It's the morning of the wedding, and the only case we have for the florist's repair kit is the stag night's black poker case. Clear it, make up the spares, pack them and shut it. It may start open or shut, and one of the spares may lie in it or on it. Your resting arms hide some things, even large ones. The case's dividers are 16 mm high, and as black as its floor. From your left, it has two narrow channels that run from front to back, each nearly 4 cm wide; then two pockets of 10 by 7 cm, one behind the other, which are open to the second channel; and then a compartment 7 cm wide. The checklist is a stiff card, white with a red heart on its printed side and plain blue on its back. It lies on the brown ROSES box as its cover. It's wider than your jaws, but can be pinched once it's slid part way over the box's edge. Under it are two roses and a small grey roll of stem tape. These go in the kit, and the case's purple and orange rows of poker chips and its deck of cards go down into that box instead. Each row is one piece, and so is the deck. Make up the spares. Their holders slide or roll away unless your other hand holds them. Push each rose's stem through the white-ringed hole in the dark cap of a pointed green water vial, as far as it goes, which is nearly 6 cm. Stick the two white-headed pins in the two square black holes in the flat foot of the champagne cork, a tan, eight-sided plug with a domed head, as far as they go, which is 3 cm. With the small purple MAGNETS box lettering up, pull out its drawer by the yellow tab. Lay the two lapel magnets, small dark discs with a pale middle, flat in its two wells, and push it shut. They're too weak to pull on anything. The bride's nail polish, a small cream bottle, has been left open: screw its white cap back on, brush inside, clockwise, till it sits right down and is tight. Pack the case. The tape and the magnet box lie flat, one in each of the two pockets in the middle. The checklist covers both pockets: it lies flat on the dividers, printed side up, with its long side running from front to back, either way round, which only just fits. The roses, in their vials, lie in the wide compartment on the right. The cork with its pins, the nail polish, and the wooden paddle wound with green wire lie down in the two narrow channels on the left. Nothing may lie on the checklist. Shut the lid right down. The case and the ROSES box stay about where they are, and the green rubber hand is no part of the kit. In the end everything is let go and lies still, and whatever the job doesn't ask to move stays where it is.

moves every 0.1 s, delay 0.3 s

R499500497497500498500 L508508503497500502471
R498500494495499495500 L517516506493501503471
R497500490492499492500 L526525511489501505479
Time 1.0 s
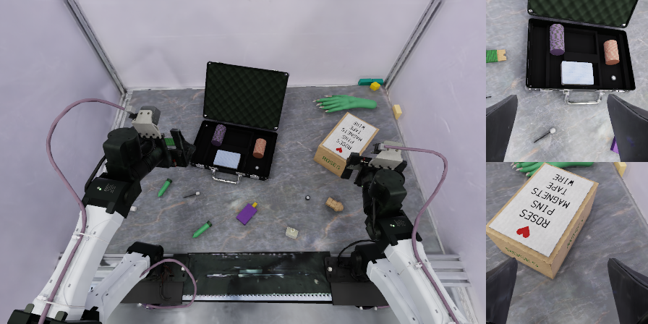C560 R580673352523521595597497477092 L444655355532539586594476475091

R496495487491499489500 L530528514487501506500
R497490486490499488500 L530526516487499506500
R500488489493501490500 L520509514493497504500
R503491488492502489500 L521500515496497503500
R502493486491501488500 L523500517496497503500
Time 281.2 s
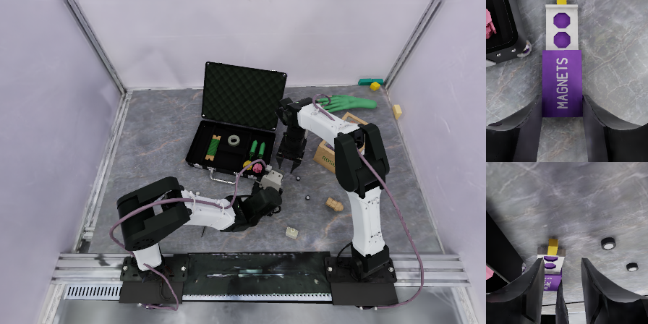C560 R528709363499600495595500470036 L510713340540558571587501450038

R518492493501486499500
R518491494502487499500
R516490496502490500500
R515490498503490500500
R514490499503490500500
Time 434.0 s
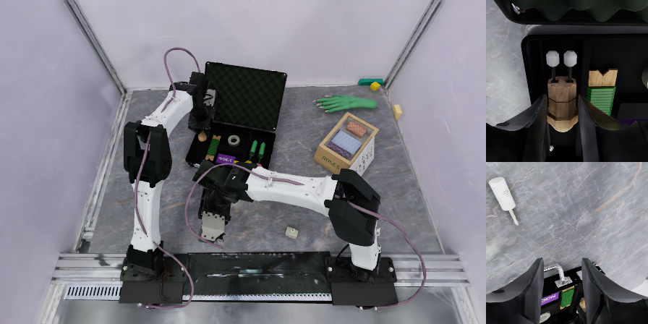C560 R462694323458591496409459510038 L451706402508595530597500476030

R523528496513503476500 L499505503
R522523499512504479500 L499505501
R519521499512503481500 L500505500
R518522496511503482500 L500503499
R519522497509503483500
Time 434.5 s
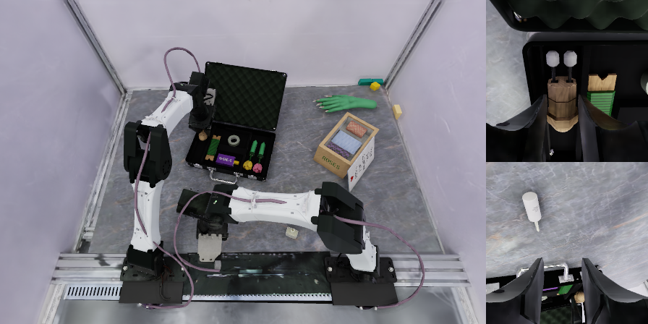C560 R464699317479597510402479501038 L451707403508594532597500476030

R518520498509503484500
R517519499509503484500
R516519498509502484500
R515519499507502486500
R516518502506502488500
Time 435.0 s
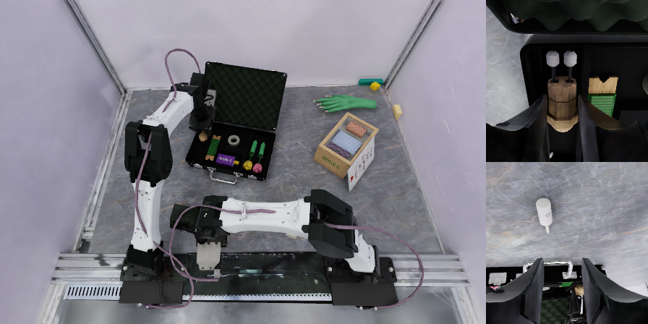C560 R466701314489598518401489499038 L451708403508595531597500476030

R516516504505503490500
R515514505504503491500
R514515504504503491500
R514515504504503491500
R512514503503502492500
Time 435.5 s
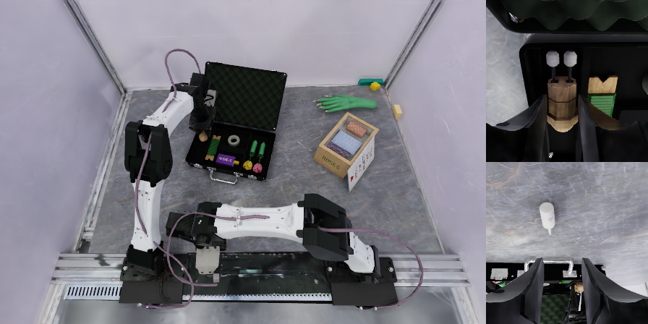C560 R465702313492598521400493498038 L451708403508595531597499476030

R508510502502501494500
R505504500501500497500
hold
hold
hold
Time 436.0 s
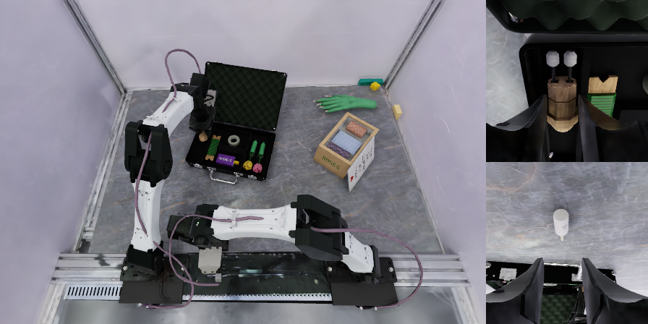C560 R469706314501597524400501500038 L451708403508595531597500476030

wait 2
R500507498 L500499500500500500514
R500515497 L500499500500500500506
R500524496 L500493500500500500505
R499528496 L500488500
R497528496 L500484500
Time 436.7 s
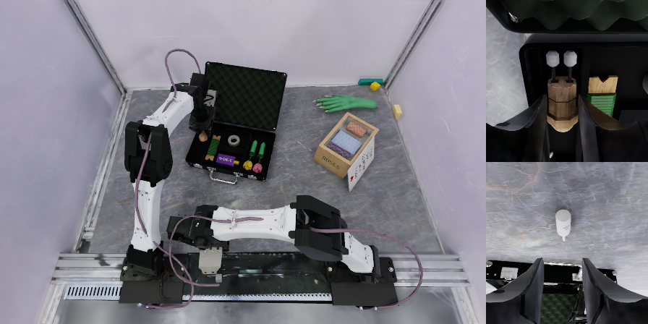C560 R469706314501597524400501500038 L451708403508595531597500476039

R496522498 L500484501
R496516499 L500480503
R496511499 L500479503
R498510500 L500479502
R500512499 L500479501
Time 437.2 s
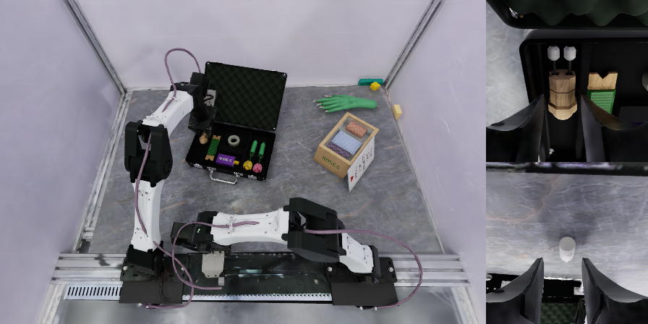C560 R469713313501597524400501500038 L451706403508595530597500476036

R501512499 L500480501
R501513499 L500481501
R500512499 L500482501
R500511499 L500486500
R500509499 L500489500
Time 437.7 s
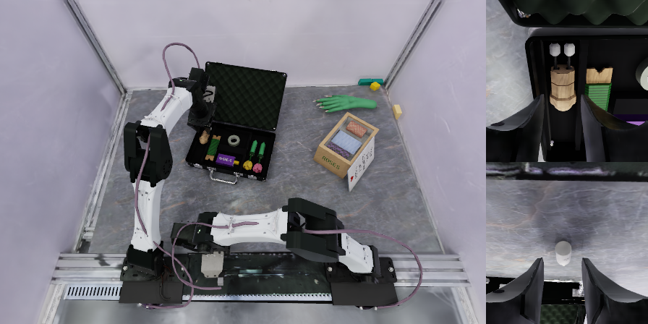C560 R469714313501597524400501500038 L451702403508595531597500476036

R500508499 L500491500
R501508499 L500491501
R501508499 L501491502
R501507499 L501491502
R500505499 L501492502
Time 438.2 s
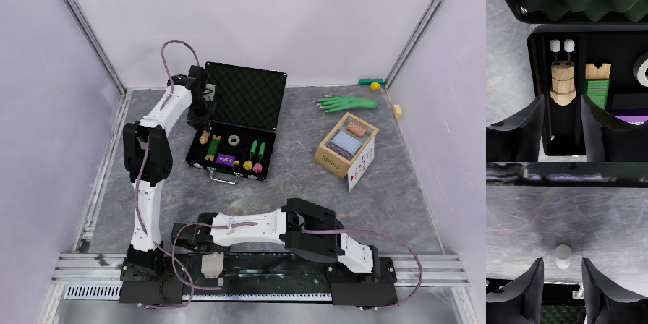C560 R469715313501597524400501500038 L451701403508595530597500476036

R499502500 L500496501
hold
hold
hold
hold
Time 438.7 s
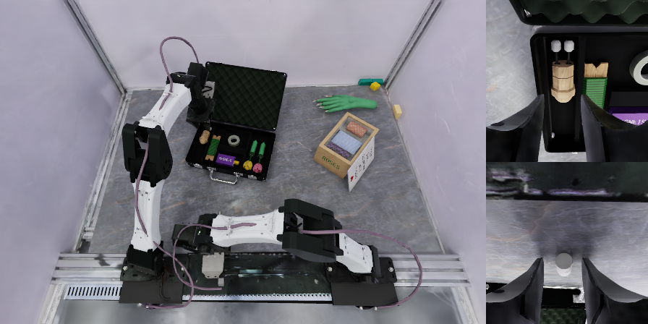C560 R469717313501597524400501500038 L451698403508595531597500476036

hold
hold
R501500500500500500462
R501500500500500500462
R501500500500500500476
R500500500500500500486
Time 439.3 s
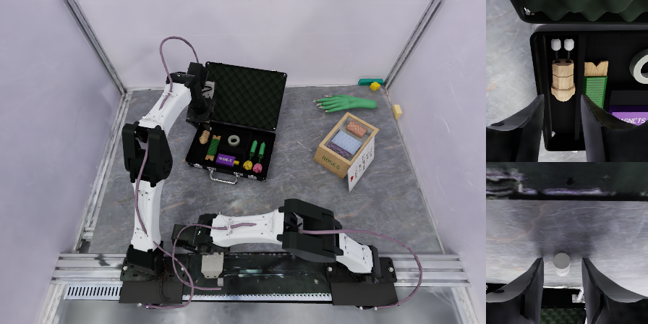C560 R469717313500597524400500500025 L451698403508595531597500476036

R500500500500500500486
R500500500500500500486
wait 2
R501494500
R501488500
R509476503501504501490
R518464507501508503490
R517465506501507503490
R524462511502511506490
R529464515503514508490
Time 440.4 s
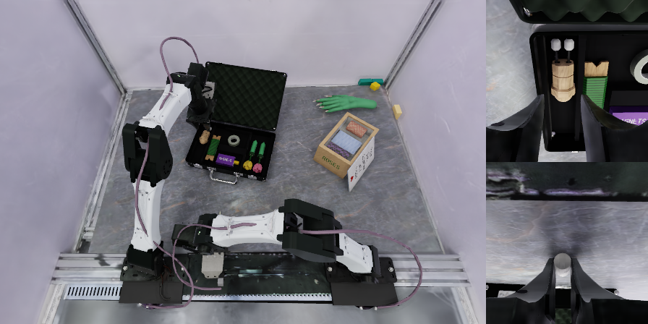C560 R470717312502597524400502502015 L451698403508595531597500476036

R536470519503517508490
R536469522504519510490
R533468523505520512490
R531470522505519512490
R531470523506520512490
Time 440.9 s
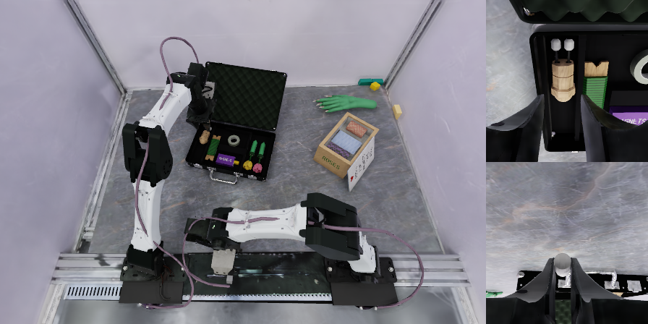C560 R484709315504597524401500516015 L451698403508595531597500476036

R532471523506520512490
R532473522506519511490
R534472522506520511490 L504500495501503499513
R534472523506520511490 L508500490501505498513
R533474522506519511490 L511500486501507498510
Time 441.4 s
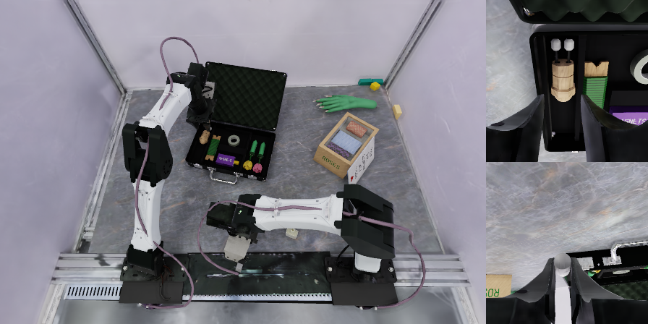C560 R498702321501596526408491538015 L451698403508595531597500476036

R535474522506519511490 L517496474502511497500
R536474522506520511490 L527486467505516494500
R534476521506519510490 L532479466508518493500
R535476521506519509490 L536476467509519491500
R537477520506519509490 L535480469509520491500
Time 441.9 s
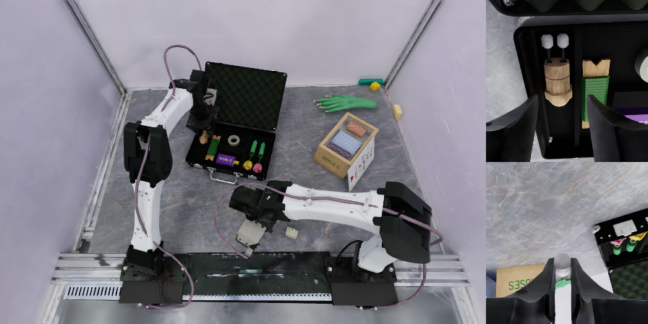C560 R513696327498596529420481557015 L453704397511596526595498470048

R538478519506518508490 L532487467507519492500
R540477519505519508490 L532491464506520492500
R540477518505519507490 L533491462506520492500
R539479517505518507490 L533490463507520492500
R541480516504518507490 L533489463507520491500
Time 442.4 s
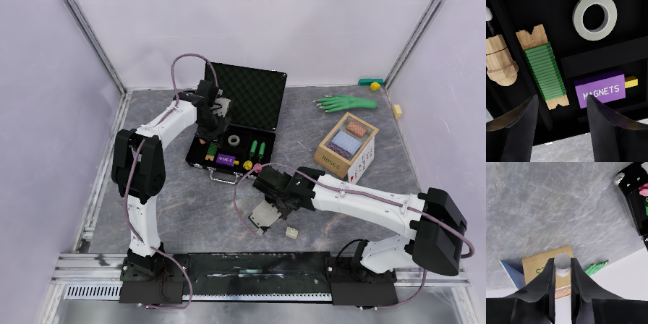C560 R526689334496594534438471573015 L465701384525593528586492450048

R541480515504518507490 L533489462507520491500
R539480515503517507490 L531490463506519491500
R538481515503517507490 L532491461506520491500
R538481515503516508490 L533492460505520491500
R536480515504515508490 L531493460505520491500
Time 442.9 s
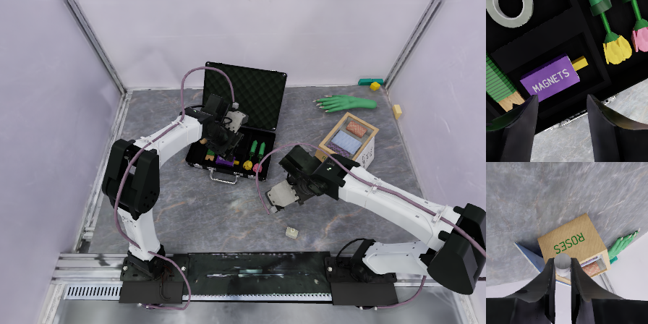C560 R542683341498592539459464584015 L476700371538589525572489431048

R535477516505515508490 L531493459505520491500
R534475517506514508490 L531493459505520491500
R532473519506513508490 L530493460505519491500
R532470521507513508490 L530493459505520491500
R532469522508513508490 L530494458505520491500
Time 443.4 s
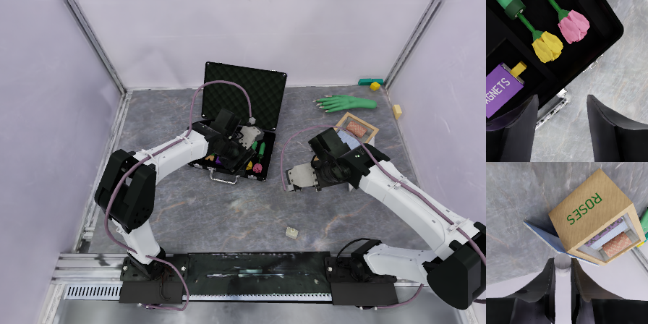C560 R559680345502592539484462591015 L488699358549585518553487416048

R531470521507512508490 L528494458504519491500
R526474518507510507490 L529494458504520491500
R519478516506507505490 L529494457504520491500
R514482515505504504490 L527494459504519491500
R508485513504502503490 L527495457504520491500
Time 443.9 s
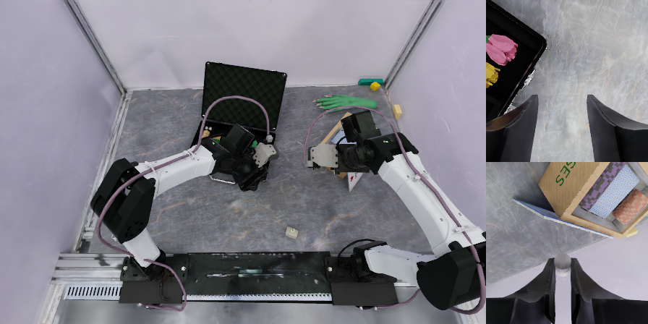C560 R573674351504591542509458590015 L500699344559580509532487406048

R504485511504500502490 L527494457504520491500
R500486509504498501490 L526494458504519491500
R499486508504498501490 L527494457503520490500
R500487509505498500490 L526495457503520490500
R500486509505498500490 L524496460503519491500
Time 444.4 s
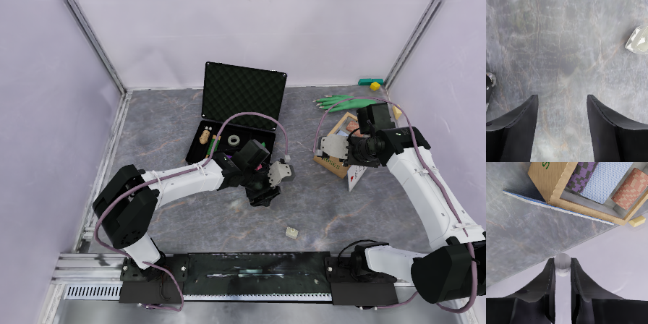C560 R577673352503591542515458590015 L511699331565576498509490401048

R500488508504499500490 L521499462503518492500
R500492506503499500490 L516502467502517494500
R500496504 L512505472501515495500
L509508476500513496500
L508508479500511497500
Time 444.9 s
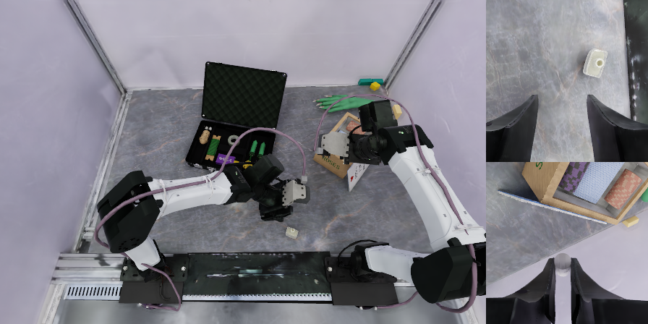C560 R576669354502589545514455588015 L522696318571570487487495401048

L505506482500509497500
L504505483500508497500
L504504484500508497500
L504505484500508498500
L504506483499509498500
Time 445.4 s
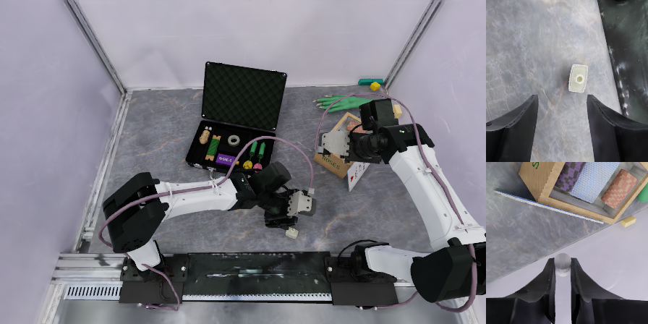C560 R576669354502589545513455588015 L525697313571568482477497403048

L504506484499508498500
L503504487499507498500
L502502489499505498500
L501501491499504498500
L501500491499504498500
